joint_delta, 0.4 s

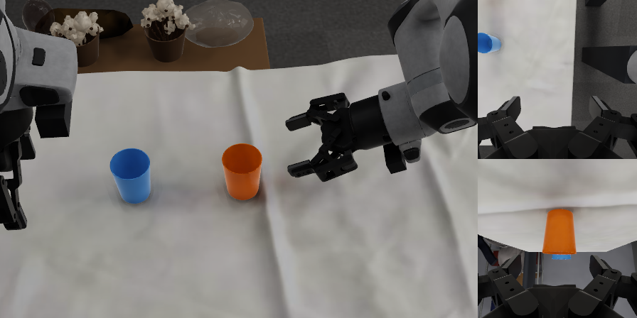R joints 5 36 -8 -117 82 112 -15, 559 -80 96, 8 89 -46, -100 8 0, 85. L joints 1 -40 0 -153 1 113 45, 333 256 340, 0 1 -100, -100 0 0, 85. Camera -119 57 946, 61 -5 -79, -8 -100 0

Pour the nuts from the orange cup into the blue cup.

R504515509510511509496500
